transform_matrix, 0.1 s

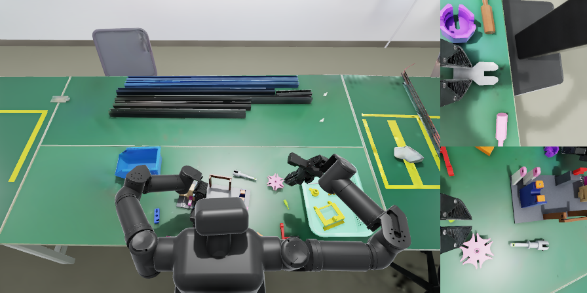R 388 -321 233, 12 41 -91, 96 -27 1, 10. L 211 108 19, -49 7 -87, 14 99 1, 17. Camera -161 -12 1384, 54 1 -84, 1 -100 -1
right matrix: 0.238 0.964 0.118 0.388 0.874 -0.266 0.408 -0.321 0.424 0.006 -0.905 0.233; gripper: 0.010
left matrix: -0.859 0.139 -0.493 0.211 0.118 0.990 0.074 0.108 0.499 0.006 -0.867 0.019; gripper: 0.017

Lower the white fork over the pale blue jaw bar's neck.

right matrix: 0.238 0.964 0.118 0.388 0.874 -0.265 0.407 -0.321 0.423 0.006 -0.906 0.233
left matrix: -0.859 0.140 -0.492 0.210 0.119 0.990 0.074 0.108 0.498 0.005 -0.867 0.028; gripper: 0.000
